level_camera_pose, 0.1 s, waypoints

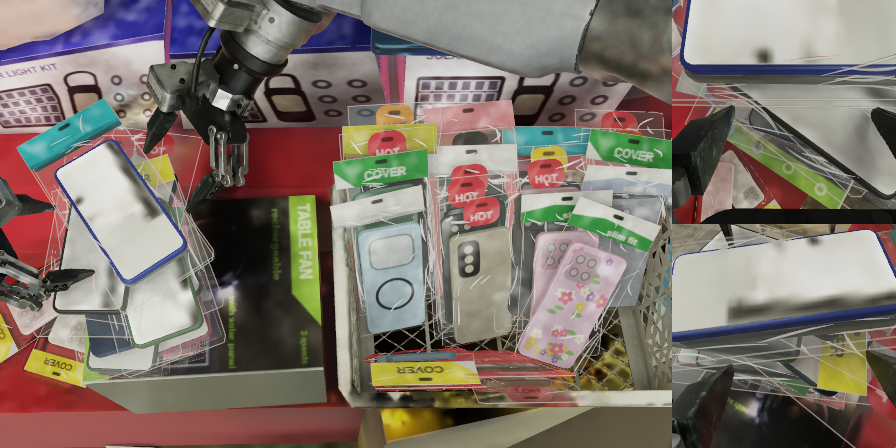R -184 670 347, -57 71 -41, -58 0 81, 88. L -278 669 276, 51 78 38, 58 1 -81, 88. Camera 1123, 0 92 40, 100 0 0
R454668337443571459442500581088 L430667319551578538558501419088

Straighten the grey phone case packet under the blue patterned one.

R453667336443571459442500581088 L431667320551578537558501419088
